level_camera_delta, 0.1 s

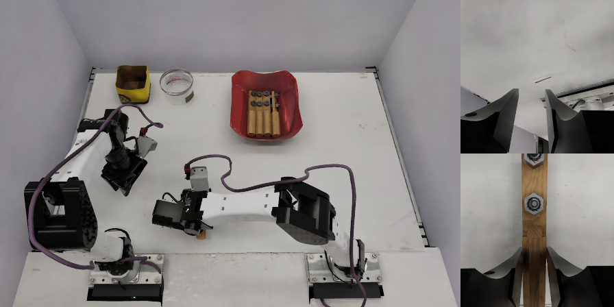R -85 927 314, 0 80 60, 100 -4 5, 27. L -315 875 374, -1 100 -1, 86 0 -50, 35. Camera 978, 0 87 49, 100 0 0

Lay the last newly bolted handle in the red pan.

R504444517501500503473 L500500500500500500501
